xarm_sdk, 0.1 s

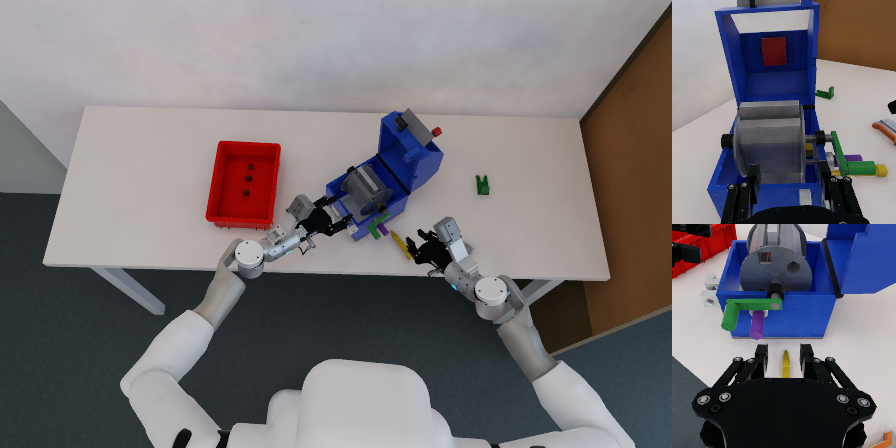R 496 -139 137, 70 51 -49, 60 -80 2, 29. L 558 46 152, 62 -76 -20, -77 -63 0, 54. Camera 30 42 1267, 40 1 -92, 5 -100 1
right.set_servo_cartesian([496.2, -139.1, 137.3, 178.2, -60.6, 38.2])
right.set_gripper_position(337)
left.set_servo_cartesian([557.6, 46.0, 151.9, 179.8, -78.3, -50.6])
left.set_gripper_position(640)

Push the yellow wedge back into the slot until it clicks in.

right.set_servo_cartesian([481.1, -154.8, 81.5, 179.1, -59.7, 37.4])
right.set_gripper_position(353)
left.set_servo_cartesian([557.6, 46.0, 151.8, 179.8, -78.2, -50.5])
left.set_gripper_position(654)
